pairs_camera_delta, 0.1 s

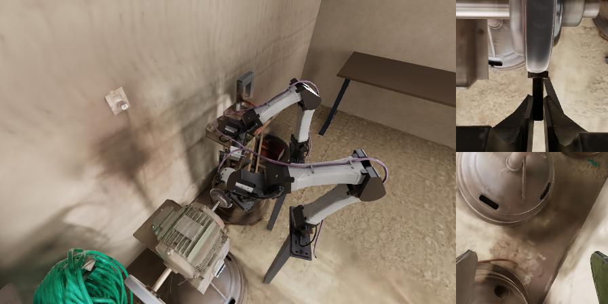R 6 81 904, -28 96 -1, -96 -28 -10, 86. L 32 192 742, -51 29 81, 52 -65 56, 8. Camera 1834, 0 -68 -73

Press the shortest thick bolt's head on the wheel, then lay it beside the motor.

R: position x=+0 y=+0 z=+0 grip=+1 | L: position x=-6 y=-4 z=-8 rotation rx=+0.3 ry=-1.8 rz=+1.7 grip=-8
